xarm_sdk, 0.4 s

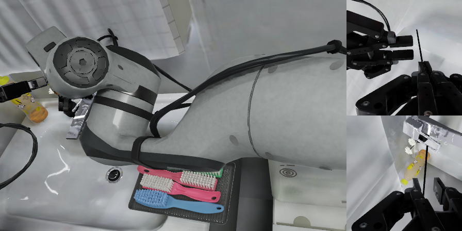R 432 360 314, 66 51 -55, -74 34 -58, 25. L 442 414 331, 38 -88 -29, 72 47 -51, 2. Camera -120 36 715, 66 14 -74, -12 -95 -29
right.set_servo_cartesian([432.0, 360.2, 314.3, -133.8, 37.1, -82.6])
right.set_gripper_position(245)
left.set_servo_cartesian([441.8, 414.3, 331.1, -119.6, 54.3, 178.3])
left.set_gripper_position(21)

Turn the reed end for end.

right.set_servo_cartesian([440.7, 368.9, 307.8, -134.2, 37.2, -82.9])
right.set_gripper_position(251)
left.set_servo_cartesian([441.9, 414.4, 331.3, -119.5, 54.3, 178.4])
left.set_gripper_position(2)
